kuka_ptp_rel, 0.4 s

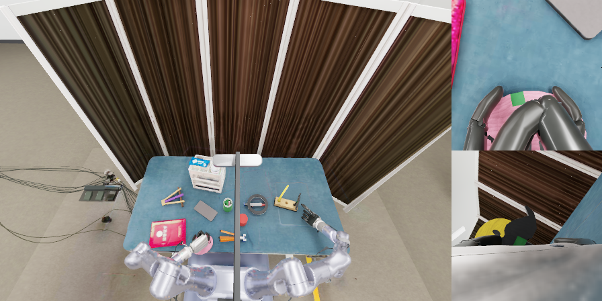R joints 14 -89 58 -25 -19 -46 39, 434 -467 94, 84 44 31, 44 -24 -86, 61, tips -17 89 126, -32 134 145, -31 74 86, -43 74 67, -58 71 57. L joints -23 -102 22 -71 100 78 87, 257 185 14, 50 13 -86, 26 -97 0, 58, tips 24 88 128, 45 133 145, 34 77 77, 47 83 63, 62 81 51. Camera -63 18 1289, 62 2 -79, 3 -100 0

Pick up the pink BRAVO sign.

R: GRIP(66.6)
L: PTP_REL {A1 1.74, A2 -0.46, A3 0.87, A4 -0.68, A5 0.72, A6 0.59, A7 1.99}
L: GRIP(64.0)
